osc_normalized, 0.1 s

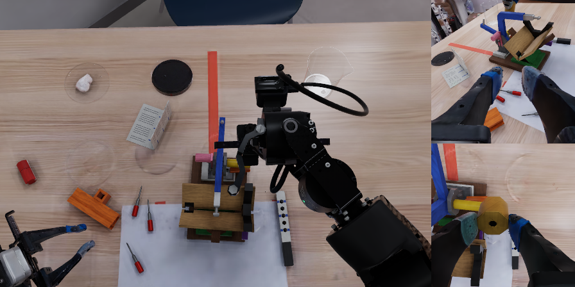R 359 -86 128, 25 0 -97, 0 -100 0, 29. L 221 190 152, 48 -87 -11, -88 -46 -14, 19. Camera 125 2 814, 33 -1 -94, -3 -100 0

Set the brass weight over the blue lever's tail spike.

[0.039, 0.072, 0.029, 0.007, -0.024, -0.026, 0.63, 0.000, 0.000, 0.000, 0.000, 0.000, 0.000, 0.59]
